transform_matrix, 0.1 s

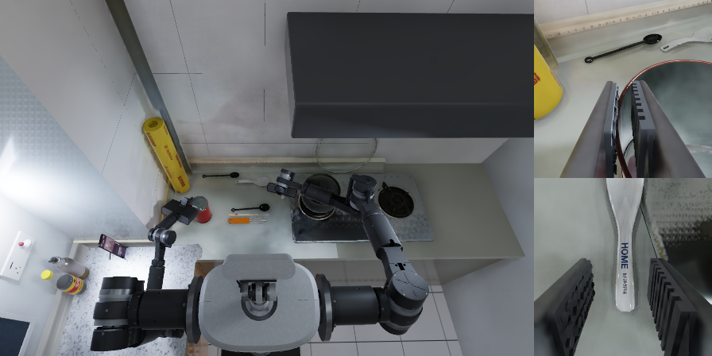R 642 -130 62, 48 -13 -87, -28 -96 -1, 31. L 550 329 136, 80 -38 -46, -42 -91 0, 8. Camera -130 -2 1444, 52 -3 -85, -2 -100 2
right matrix: 0.831 -0.283 0.479 0.642 -0.249 -0.959 -0.134 -0.130 0.497 -0.008 -0.868 0.062; gripper: 0.031
left matrix: 0.420 -0.424 0.802 0.550 -0.195 -0.906 -0.377 0.329 0.886 0.002 -0.463 0.136; gripper: 0.008

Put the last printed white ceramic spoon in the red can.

right matrix: 0.832 -0.282 0.478 0.644 -0.250 -0.959 -0.130 -0.132 0.495 -0.011 -0.869 0.035; gripper: 0.032
left matrix: 0.419 -0.425 0.802 0.550 -0.196 -0.905 -0.377 0.329 0.886 0.001 -0.463 0.136; gripper: 0.001
